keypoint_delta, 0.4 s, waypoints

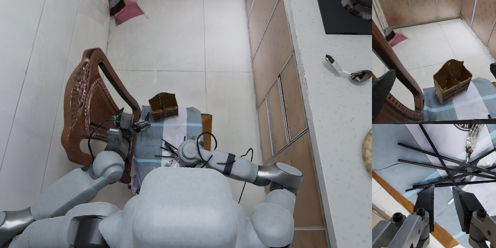R 6 1237 317, -5 98 17, -82 -14 56, 24. L -192 962 458, 16 46 87, 98 1 -18, 100. Camera 1379, 1 92 38, 100 -1 0

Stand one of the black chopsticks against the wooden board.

R480517523517499485502510451 L500500500500500500500501499
